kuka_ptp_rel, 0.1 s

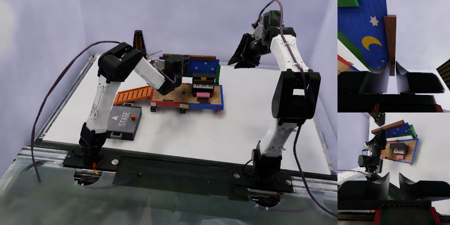R joints 5 75 81 -49 -31 19, 313 -180 283, 58 56 -59, 19 -80 -57, 28. L joints -40 116 64 51 -44 -92, 482 18 190, 100 7 -2, 2 0 100, 16. Camera -714 -79 863, 77 11 -63, 14 -99 0

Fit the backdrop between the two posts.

R: GRIP(28.2)
L: PTP_REL {A1 0.00, A2 0.38, A3 -0.16, A4 0.51, A5 0.00, A6 0.00}
L: GRIP(0.0)
